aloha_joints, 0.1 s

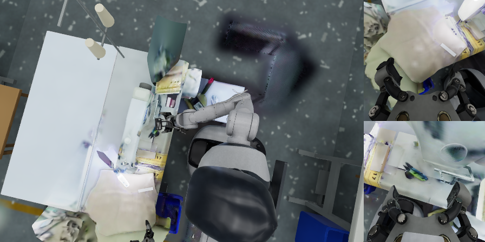R joints -97 -57 74 -129 -68 15 54, 385 -173 121, 70 23 -67, 31 -95 0, 121. L joints 103 -69 -137 -112 33 -48 -67, 347 455 196, 74 -29 -60, -36 -93 1, 121. Camera 245 -157 1221, 1 -6 -100, -97 -24 0
[1.794, -1.200, -2.386, -1.960, 0.575, -0.846, -1.167, 1.00, -1.693, -0.989, 1.290, -2.255, -1.182, 0.260, 0.941, 1.00]

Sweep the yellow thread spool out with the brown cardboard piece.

[1.794, -1.200, -2.386, -1.960, 0.575, -0.846, -1.167, 1.00, -1.682, -0.978, 1.158, -2.293, -1.253, 0.364, 0.920, 1.00]
